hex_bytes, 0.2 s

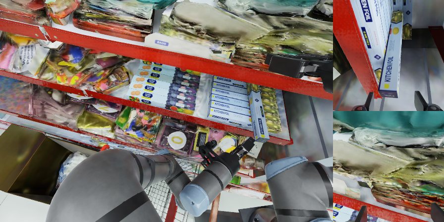R 272 225 275, -11 53 84, 99 3 11, 87. L 331 556 195, 76 20 61, 15 -98 13, 59. Camera 1675, 5 86 51, 100 -5 0

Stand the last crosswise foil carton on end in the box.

80080080080080080000E7F88098087EC7F980C551
